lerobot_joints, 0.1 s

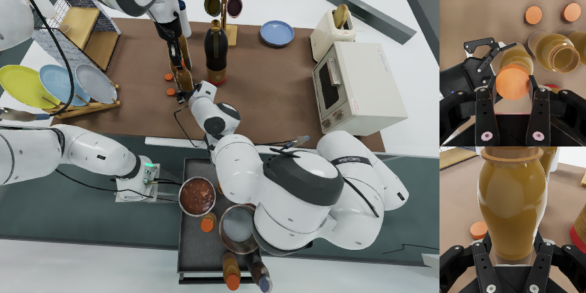R joints -53 -56 115 -132 17 202 48, 369 179 84, 77 47 -43, 52 -85 1, 61. L joints -21 -24 -15 -133 -7 109 -130, 360 179 233, 0 0 -100, 98 22 0, 42. Camera -119 -9 702, 32 2 -95, 7 -100 0
{"right_j1.pos": -52.9, "right_j2.pos": -56.5, "right_j3.pos": 115.0, "right_j4.pos": -131.7, "right_j5.pos": 17.4, "right_j6.pos": 202.2, "right_j7.pos": 48.0, "right_grip.pos": 69, "left_j1.pos": -21.0, "left_j2.pos": -24.3, "left_j3.pos": -14.5, "left_j4.pos": -132.7, "left_j5.pos": -6.7, "left_j6.pos": 109.1, "left_j7.pos": -130.5, "left_grip.pos": 48}

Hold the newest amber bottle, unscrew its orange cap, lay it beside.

{"right_j1.pos": -51.8, "right_j2.pos": -57.7, "right_j3.pos": 115.0, "right_j4.pos": -132.1, "right_j5.pos": 18.8, "right_j6.pos": 201.9, "right_j7.pos": 48.8, "right_grip.pos": 23, "left_j1.pos": -21.0, "left_j2.pos": -24.0, "left_j3.pos": -14.5, "left_j4.pos": -132.5, "left_j5.pos": -6.7, "left_j6.pos": 109.4, "left_j7.pos": -130.3, "left_grip.pos": 2}
